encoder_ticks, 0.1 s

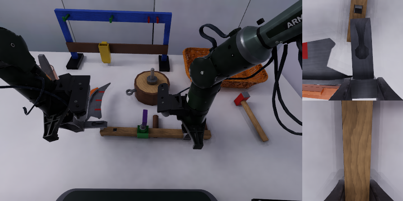R joints 36 110 -47 2 34 -55, 223 -135 20, -4 1 -100, 100 -2 -4, 20. L joints -20 91 -37 -24 35 79, 214 158 74, 1 -28 -96, -99 -15 4, 24. Camera -19 -18 439, 65 -3 -76, 0 -100 3
2455,3298,1510,2074,2436,1424,20,1826,3080,1626,1775,2450,2945,24

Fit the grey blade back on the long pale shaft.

2486,3313,1477,2063,2459,1406,0,1826,3080,1626,1775,2450,2945,0
